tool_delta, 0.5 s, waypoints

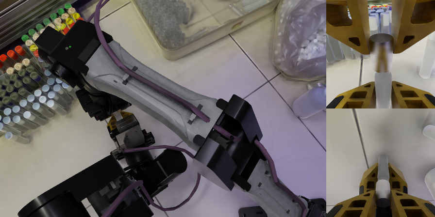R -107 611 161, 3 99 -11, 87 3 49, 15. L -105 668 155, -46 12 88, 89 2 46, 14. Camera 701, 0 97 26, 100 0 0

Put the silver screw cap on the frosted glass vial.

R504510501499499500495 L499500500500500500486
